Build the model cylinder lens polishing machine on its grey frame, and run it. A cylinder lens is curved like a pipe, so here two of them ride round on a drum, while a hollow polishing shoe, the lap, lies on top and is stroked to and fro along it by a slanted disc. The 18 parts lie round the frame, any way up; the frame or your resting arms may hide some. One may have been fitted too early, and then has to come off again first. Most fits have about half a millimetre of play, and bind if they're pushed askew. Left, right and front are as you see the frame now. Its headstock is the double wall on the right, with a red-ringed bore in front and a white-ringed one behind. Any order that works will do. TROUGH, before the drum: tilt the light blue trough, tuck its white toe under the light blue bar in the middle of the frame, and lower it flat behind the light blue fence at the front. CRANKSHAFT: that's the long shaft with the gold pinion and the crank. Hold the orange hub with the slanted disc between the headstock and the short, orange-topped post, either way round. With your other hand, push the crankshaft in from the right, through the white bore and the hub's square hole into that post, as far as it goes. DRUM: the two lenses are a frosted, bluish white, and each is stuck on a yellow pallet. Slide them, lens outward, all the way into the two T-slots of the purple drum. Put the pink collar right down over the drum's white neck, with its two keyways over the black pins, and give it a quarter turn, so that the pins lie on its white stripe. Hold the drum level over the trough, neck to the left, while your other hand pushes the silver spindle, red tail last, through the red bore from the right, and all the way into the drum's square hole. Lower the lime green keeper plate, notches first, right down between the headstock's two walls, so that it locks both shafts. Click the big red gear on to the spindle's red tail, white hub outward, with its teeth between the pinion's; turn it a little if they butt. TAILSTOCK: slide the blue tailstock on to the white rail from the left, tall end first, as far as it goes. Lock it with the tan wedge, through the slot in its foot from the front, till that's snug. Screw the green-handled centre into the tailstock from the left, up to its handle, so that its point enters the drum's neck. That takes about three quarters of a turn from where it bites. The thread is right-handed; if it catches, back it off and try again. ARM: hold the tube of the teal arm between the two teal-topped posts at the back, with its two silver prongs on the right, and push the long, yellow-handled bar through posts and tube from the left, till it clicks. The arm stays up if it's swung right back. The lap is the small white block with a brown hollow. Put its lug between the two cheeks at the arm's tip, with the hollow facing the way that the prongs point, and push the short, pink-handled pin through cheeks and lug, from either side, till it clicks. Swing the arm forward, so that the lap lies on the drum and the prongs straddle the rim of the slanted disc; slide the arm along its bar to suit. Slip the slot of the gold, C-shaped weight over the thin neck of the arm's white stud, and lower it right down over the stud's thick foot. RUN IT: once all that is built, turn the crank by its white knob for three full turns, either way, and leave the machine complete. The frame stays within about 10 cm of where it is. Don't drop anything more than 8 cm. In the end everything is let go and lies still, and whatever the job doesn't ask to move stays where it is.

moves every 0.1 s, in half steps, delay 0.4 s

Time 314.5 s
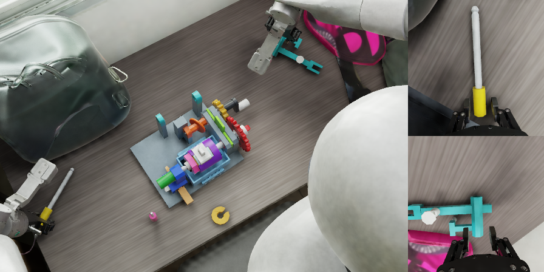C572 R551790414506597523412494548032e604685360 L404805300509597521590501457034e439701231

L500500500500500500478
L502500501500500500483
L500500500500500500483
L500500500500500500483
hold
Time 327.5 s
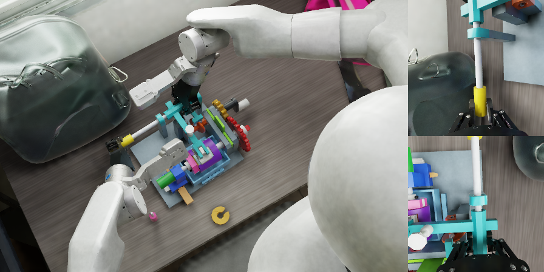C572 R487779360477596485444499583020e577689356 L453778340487570570541568439018e443705221

L535500520
L533500519
L526500515
L521500512
L520500509
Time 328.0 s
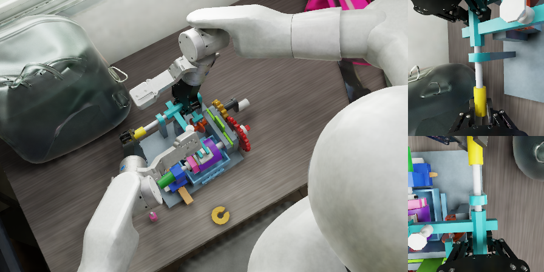C572 R487779360477596486444499583020e577689356 L460778344487570570541568439018e444708226

L520500509
L520498509
L517498507
L517500507
L518500508
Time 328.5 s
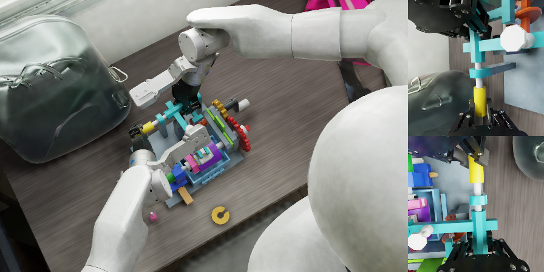C572 R487779360477596486444499583020e577689356 L464778347487570570541568439018e446711229

L515498506
L511498504
L510498503
L510498503
L510498503
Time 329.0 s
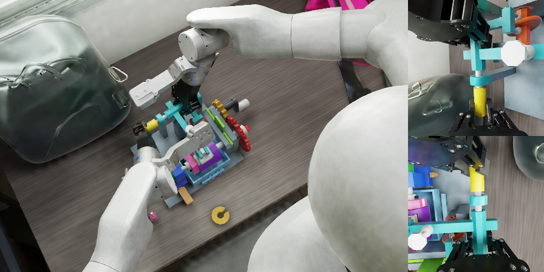C572 R487779360477596485444499583020e577689356 L465778348487570570541568439018e446712231

L510500503
L508498502
L506498501
L506498501
L506500501
L506500501
L506498501
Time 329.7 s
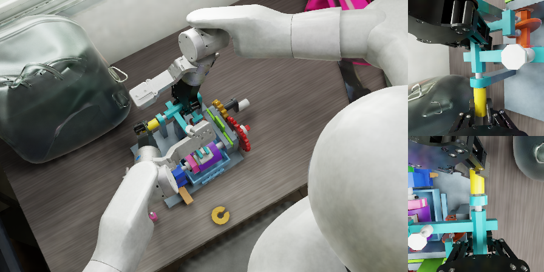C572 R487779360477596485444499583020e577689356 L466778349487570570541568439018e447712231

L506498501
L506500501
L506500501
L506498501
L504498500
L508498502
L511498504
L513498505
L515498506
L511498504
L511498504
L511498504
L511498504
L511498504
L511498504
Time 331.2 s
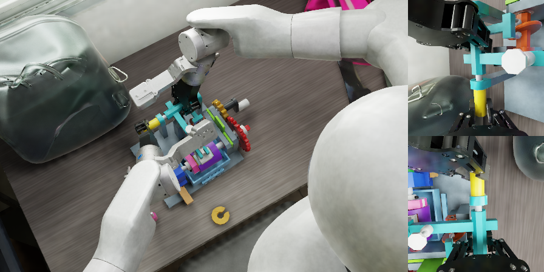C572 R487779360477596485444499583020e577689356 L466778349486570570541568439018e447712232

L511498504
L511498504
L511498504
L511498504
L511498504
L511498504
L511498504
L508498502
L502500501500500500490
L502500501
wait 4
R500500500500500500514 L500500500500500500514
R500500500500500500509 L500500500500500500509
R500500500500500500507 L500500500500500500508
L488502497
L488502497
L489502498
L494500499
hold
hold
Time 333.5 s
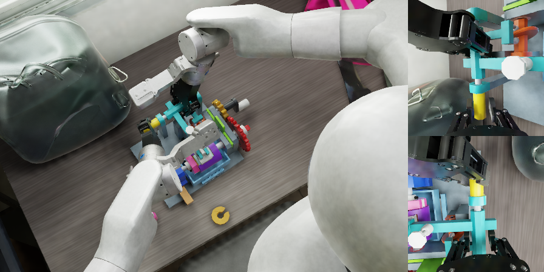C572 R486778360477596485444499583028e577689356 L468778349488570570541568439026e447713232

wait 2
R505478503 L502486485
R510456506 L506472471
R531444514504496498500 L506470457494502494500
R549446515505492496500 L508476451490504489500
R540466514504494498500 L500482468495502493500
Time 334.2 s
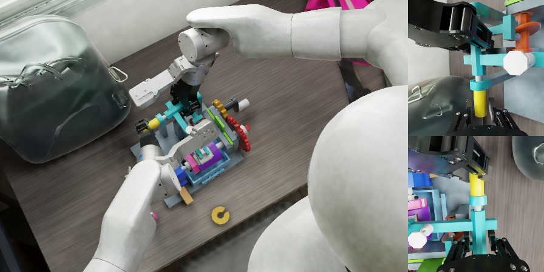C572 R487778359477596485444500583028e578687357 L467777348486570570541568439026e446711230

R546478513504494498500 L501492466492504490500
R561482506506490494500 L500500456487504486500
R576480509507488495500 L494498450486504485500
R551484509505492496500 L497498466490504489500
R553488508505494496500 L496502467490504489500
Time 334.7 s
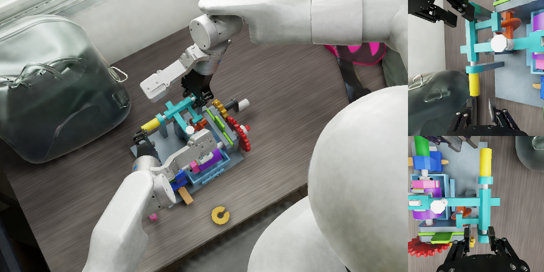C572 R496768361480597486439499580028e586681360 L468773338493575565544561434026e443705224

R562488504505490496500 L497508457487504486500
R578490506506488494500 L490508450486504485500
R552492507505492496500 L494506466490504489500
R551492504504494498500 L491508467490502489500
R564494505505490496500 L495514458487504486500
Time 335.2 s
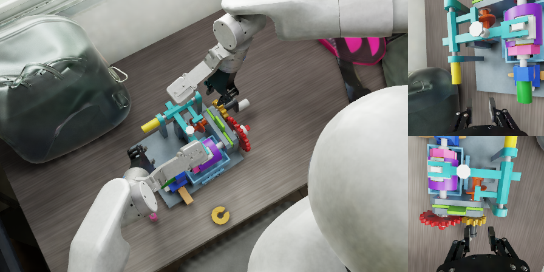C572 R511765361485598488432499573028e597676362 L467773328505582557548548427026e440699218

R579494504506488494500 L490518450486504485500
R553494505505494496500 L492512465490502489500
R553494505505494496500 L491514467490502489500
R565496503505490496500 L495520460487504486500
R577496503506488494500 L491524453483504485500
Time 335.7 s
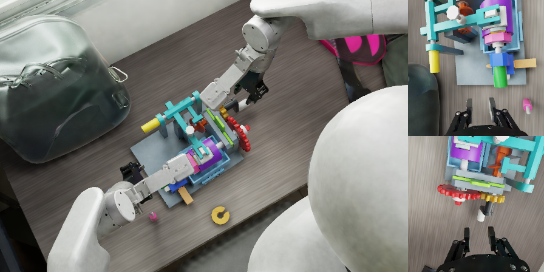C572 R528764362490599492425498566028e610671361 L466776316518587547551533420026e438692213

R553496505505494496500e536474491 L495516469490504489500
R551496504504494498500e534474490 L496518472490504489500
R560494505506490497500 L500526465487504486500
R564496505505490496500 L497528466487502486500
R552496503505492496500 L500522472490502489500
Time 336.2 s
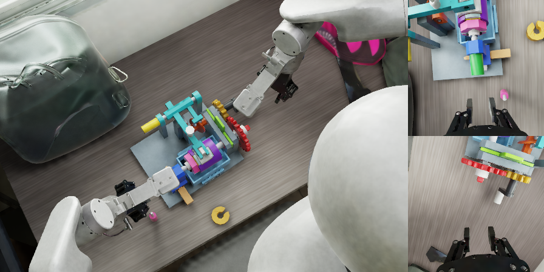C572 R541764362495600494421499561028e620668359 L465780308528588538551520416026e438690211

R544496505504494498500 L505522480492504490500e506518501
R536496502502496497500 L508522486493504491500e507522504
R530496504502498497500 L507518492496500495500
R522496501503496499500 L504514493496500495500
R520498502 L504512493
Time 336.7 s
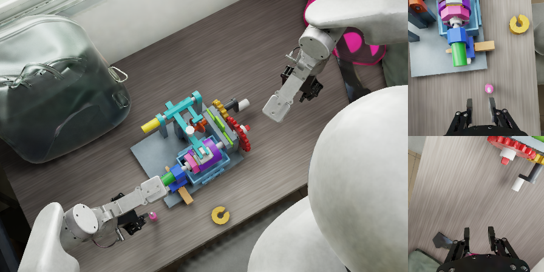C572 R554763362498600498416499553028e629664356 L464785301538588528550506413026e438691212

R517498503e507484495 L505510496498502496500
R515498502501498498500e504482498 L506510497
R511494504 L506510497498502496500
R511496504503498499500 L505508496
R512498503 L504506498498502496500
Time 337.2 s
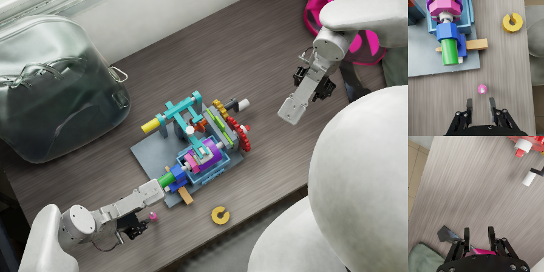C572 R560763362499600499414500552028e633663353 L465789299541587525549502413026e439693213

R506498501 L503504499
hold
hold
hold
hold
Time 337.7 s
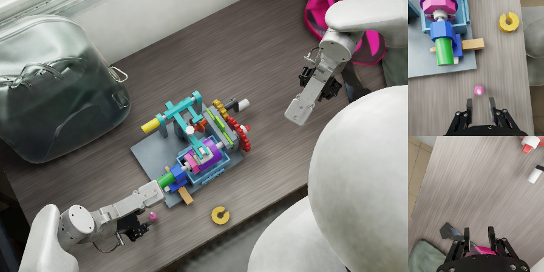C572 R563763362500600500414500551028e635661353 L466791298543587523549499413026e439695214

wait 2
L507516504
L514528508500502500500
L517530507502504501500
L509518505
L505516503
L505518503
L508516502
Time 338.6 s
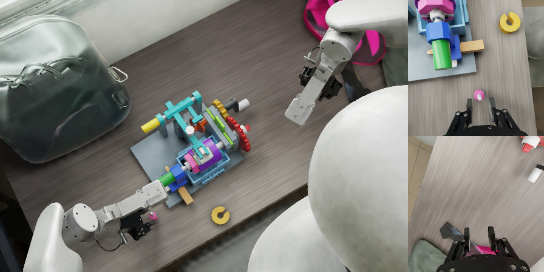C572 R563762362500600500414500551028e635661352 L468795300544587523547500412026e440698215

L506514501
L506514501
L506514501
L506514501
L502508501
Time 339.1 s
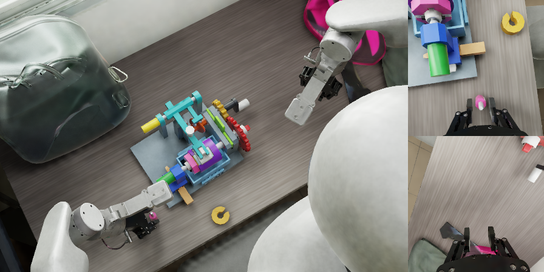C572 R563762362500600500414500551028e635661352 L469798301544587523547500412026e441700217

hold
hold
hold
hold
L500502500500500500474
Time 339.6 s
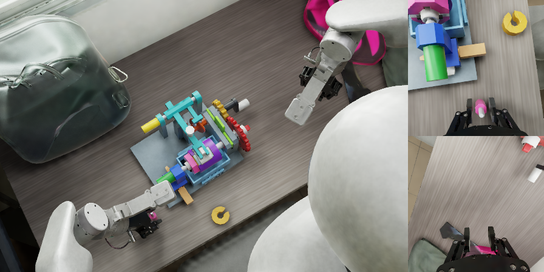C572 R563762362500600500414500551028e635661352 L470800301544587523547500412026e442702218

L500502500500500500474
L500500500500500500484
L500500500500500500485
L500500500500500500485
L500500500500500500485
hold
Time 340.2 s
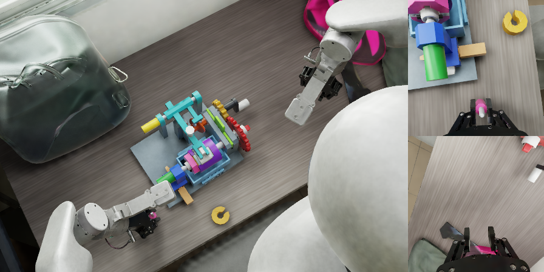C572 R563762362500600500414500551028e634661353 L470800301544587523547500412016e441701217

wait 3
R475492488489498507500 L500472500
R451482476478498515500 L500446500
R437476477474500517500 L505440507509508501490
R435476476474500517500 L511446513516518500490
R450482482480500514500 L512464512514516499490
R451484481480500514500 L514466515516516500490
R441480475475500518500 L522460518521520500490
R448484481480500514500 L519466516518516501490
R449486480479500513500 L518468517518516501490
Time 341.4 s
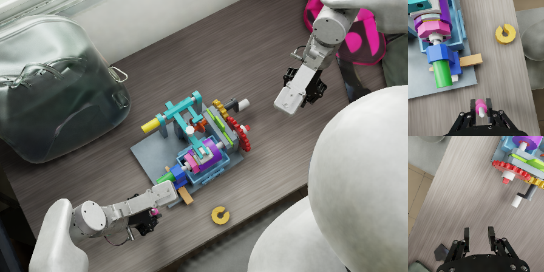C572 R550757356487597479413499550028e631662355 L473789302547585525539506408016e440697215

R440482472474498517500 L526464520521520500490
R453488477480498514500 L521468519518518501490
R452490474479500513500 L521470519518518501490
R440486467474500517500 L526466522521520500490
R450490475480500514500 L524470519516516500490
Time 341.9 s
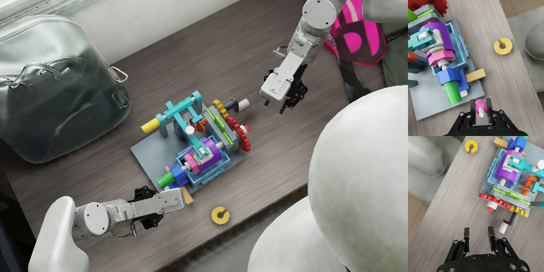C572 R536752349474587459413497550028e626664357 L478781306551580531523522405016e439695214

R452496472479500513500e466514510 L525470521519516499490
R441494466474500517500e459522511 L530466524523522500490
R454500471480498511500 L527472521516518500490
R457510466482500510500 L530470524519518499490e507518509
R451516457479500513500 L537462528525524501490e507520511
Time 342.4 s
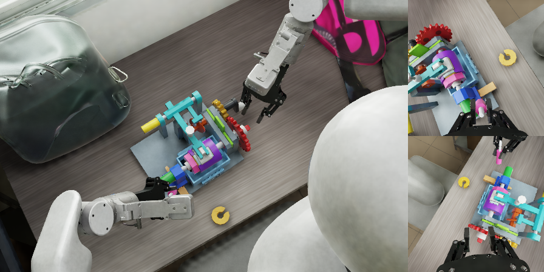C572 R523748342463574443414495550028e619669359 L484774310556575535508537407016e439695215

R468514467486500508500 L543460530528526500490
R489508487 L542460531528528500490
L542458531526528499490
L541460533526526499490
L524476523516514500490
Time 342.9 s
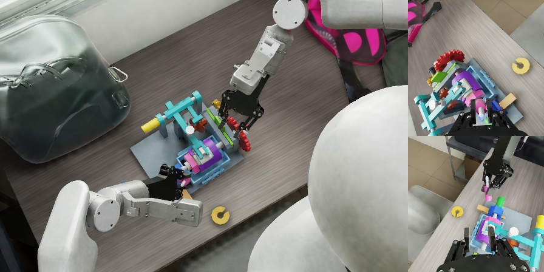C572 R513749334457559432414495550028e612674361 L493766316563569537490554417016e440698217

L519480518514512499490
L522478518516516500490
L523476520516514500490
L516482516512510500490
L512486512509508501490
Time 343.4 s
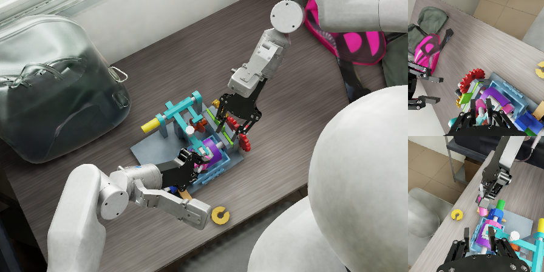C572 R512749334457559432414495550028e611675361 L501759322570562536475568431016e441702223

L510486511507508500490
L510486511507508500490
L508490510507506500490
L508492507507506500490
L508490507505506499490
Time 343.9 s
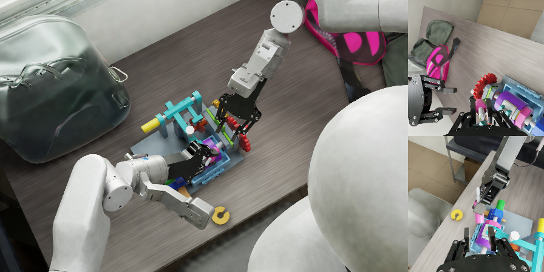C572 R512749334457559432414495550028e611675361 L505754325573558535468575441016e441704226

Re494490503 L507490509504504500490
Re494490503 L503494506
L501496503
hold
hold
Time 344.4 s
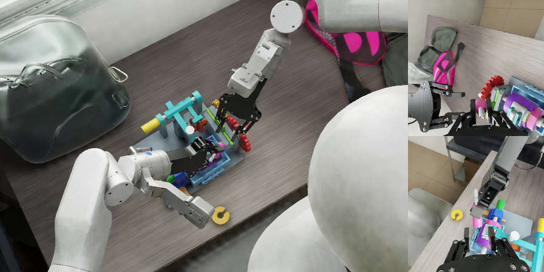C572 R512750334456559432414495551028e611675361 L507752326575556534466577447016e442705228

hold
hold
hold
hold
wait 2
R494510490
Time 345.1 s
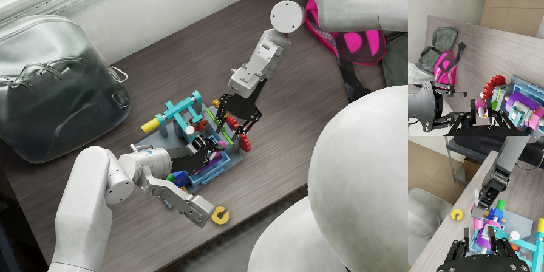C572 R512749334457559432414495550028e610674361 L508752326575557534465578447016e442705228

R490518482
R491522476498502499500
R496514484
R498512487
R495512488
R495512488
R495512488
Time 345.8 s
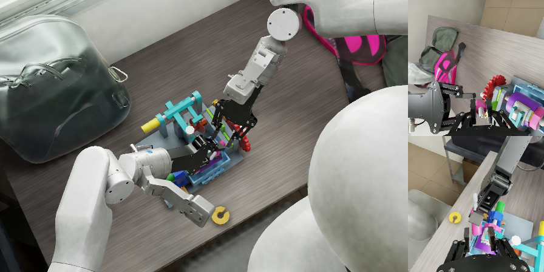C572 R510752331455558432415495552028e609675361 L508752327575557534465578447016e442705228

R495512488
R497512489
R498508492
R500506496
R501504498
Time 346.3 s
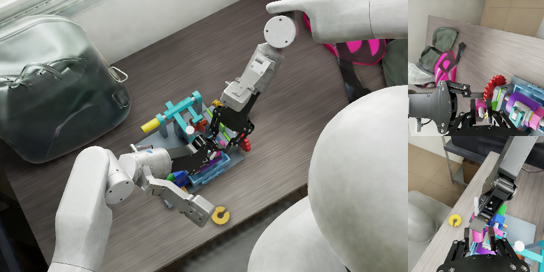C572 R508754328455558432415495552028e608676361 L508752327575557534465578447016e442705228

R503504499
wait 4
R500500500500500500472
R500500500500500500472
R500500500500500500483
R500500500500500500486
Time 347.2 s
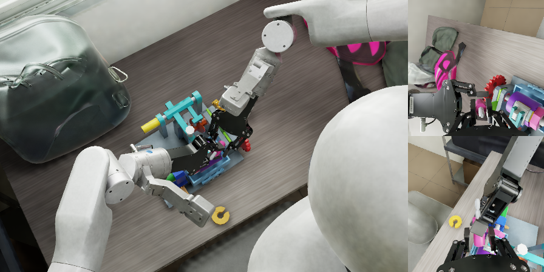C572 R508755327456559432414495552028e607677361 L508752327575557534465578447016e442705228

R500500500500500500486
R500500500500500500486
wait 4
L500500500500500500514
L500500500500500500509
L500500500500500500508
hold
hold
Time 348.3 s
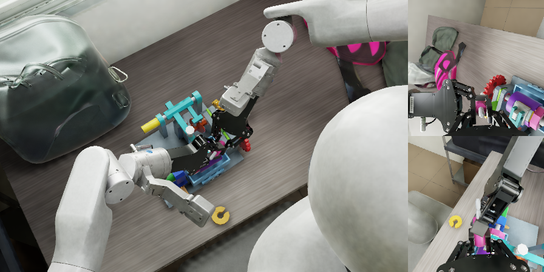C572 R508755327456559432414495552015e607677361 L508752327575557534465578447016e442705228

hold
R504514509509508493490 L483488493500500500530
R508528518516514484490 L467474485500500500530
R512534523519518479490 L455470483499500502521
R510536527522520478490 L457470482499500502505
R511538525523520476490 L463492476492492502500
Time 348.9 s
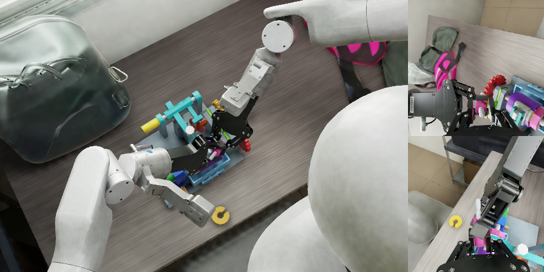C572 R508757328455561435416495554015e607676361 L507751326576556534466578447033e441704227

R512538523523518476490 L468516467482484503500
R510536522523518476490 L481538461473480503500
R510538522521520475490 L491550460470478503500
R509538519521520475490 L502556462470478503500
R509538519521518475490 L506558462470480503500
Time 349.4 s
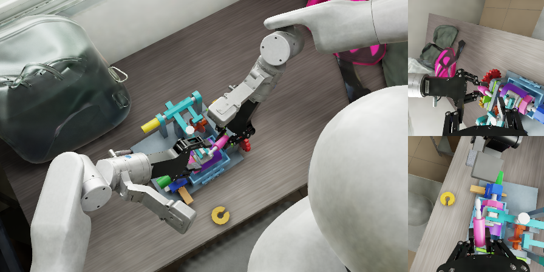C572 R511767335460581457427500568015e607673362 L497747321573559535468574441054e438697222

R507534516519516479490 L509558466468480502500
R508534514518516481490e471524497 L509558468468478502500
R504520505509508489490e485522498 L513558470470478503500
R496506495 L515558470471478502500e515528497
L518558473471480502500e518532501
